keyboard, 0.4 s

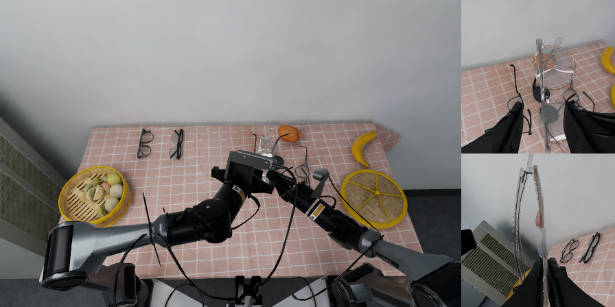R 106 659 374, -74 -7 67, 44 71 55, 4. L 44 588 361, 36 47 81, 93 -8 -36, 33. Camera 923, -1 83 56, 100 1 0

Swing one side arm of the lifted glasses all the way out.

R> x4 L> d16 f22 w38 i1 q2 l1 x1
